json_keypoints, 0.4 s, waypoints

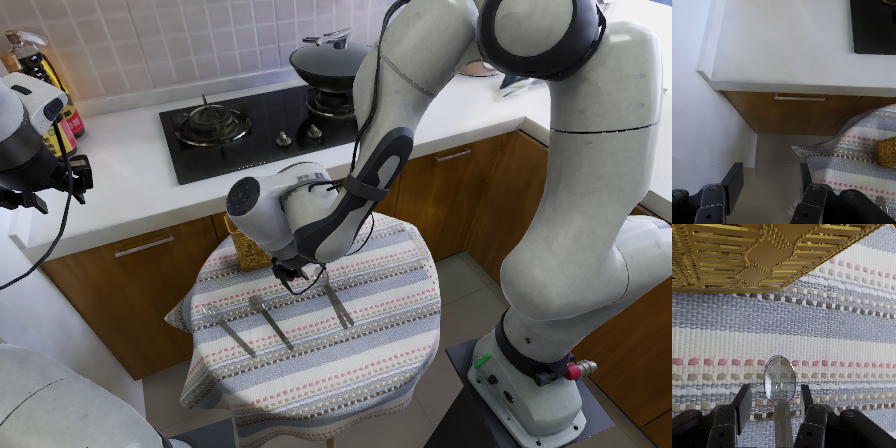R 332 -22 55, 17 -36 -92, 8 -92 37, 45. L 367 380 364, 40 10 -91, 18 -98 -3, 50. Camera -197 92 791, 65 -21 -73, -30 -95 0
{"right": {"points": [311.9, 20.8, 165.2, 329.5, 8.2, 42.8, 334.7, -51.8, 66.9]}, "left": {"points": [319.0, 368.6, 473.4, 373.7, 346.3, 363.4, 361.3, 414.7, 365.3]}}

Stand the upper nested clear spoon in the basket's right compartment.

{"right": {"points": [315.4, 6.7, 130.6, 334.4, -7.2, 8.6, 338.8, -67.0, 33.2]}, "left": {"points": [320.1, 367.7, 473.6, 374.4, 346.1, 363.1, 361.8, 415.1, 365.7]}}
